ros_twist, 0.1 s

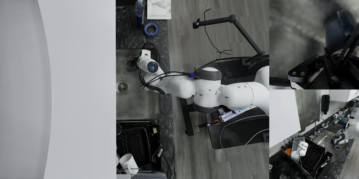R 608 -437 -64, 24 -51 -82, 89 46 -2, 8. Camera 667 31 1205, -1 -18 -98, -99 15 -1

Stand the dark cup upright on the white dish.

twist: {linear: {x: 0.000, y: 0.000, z: 0.000}, angular: {x: 0.00, y: 0.00, z: 0.00}}
gripper: {position: 0.000}
